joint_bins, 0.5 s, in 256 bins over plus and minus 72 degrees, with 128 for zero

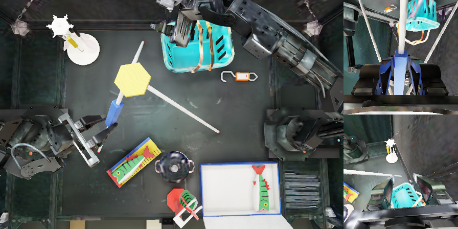R joints -34 10 -17 11 46 -27, 297 22 349, 31 73 -61, 95 -26 17, 55. L joints -33 -35 54 79 62 -108, 32 160 275, 54 -78 -31, 80 59 -11, 20. Camera -1 3 888, 9 -1 -100, 0 -100 1

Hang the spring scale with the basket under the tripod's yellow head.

133 126 130 98 136 180 237 128 128 128 129 128 127 0
